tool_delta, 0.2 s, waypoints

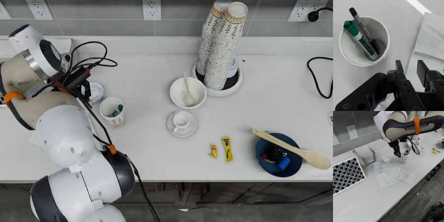R -286 924 484, 38 89 -26, -70 10 -70, 26. Camera 1075, 1 89 46, 100 -1 0

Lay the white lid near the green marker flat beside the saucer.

R468505497489488524501
